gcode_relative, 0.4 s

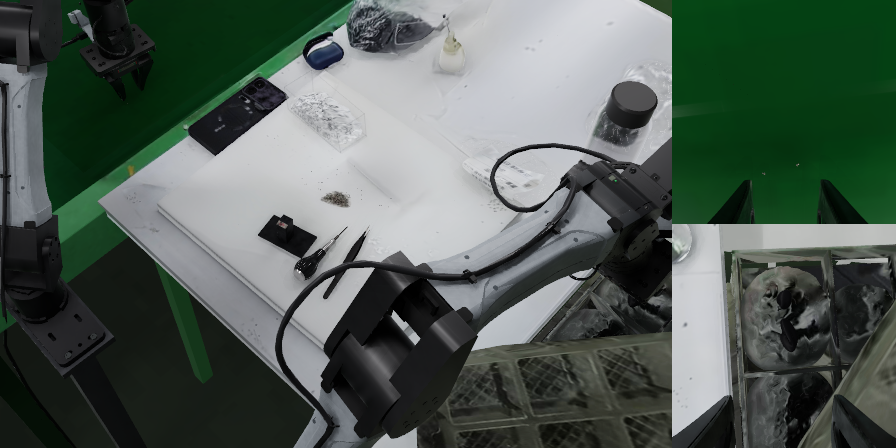R 508 -303 162, 48 -8 -87, -2 -100 8, 50. L 321 493 -6, -1 -1 -100, 100 -8 -1, 32. Camera -75 -420 960, 39 41 -82, 72 -69 0

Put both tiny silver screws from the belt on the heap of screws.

T1 G91 G1 X0.0 Y0.0 Z0.0 A0.0 B0.0 C0.0 S50.0
T2 G91 G1 X-2.9 Y-0.8 Z-2.1 A0.0 B-0.3 C4.4 S32.6
